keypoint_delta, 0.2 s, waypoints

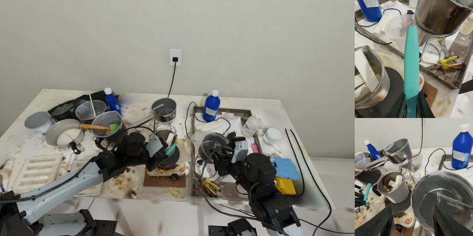R 167 546 297, -39 36 85, 92 25 31, 47. L -40 640 326, 73 56 38, 50 -7 -86, 14. Camera 869, 2 77 64, 100 -2 0

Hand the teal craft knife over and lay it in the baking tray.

R448504531470452482445470497 L505484502497457556505457528
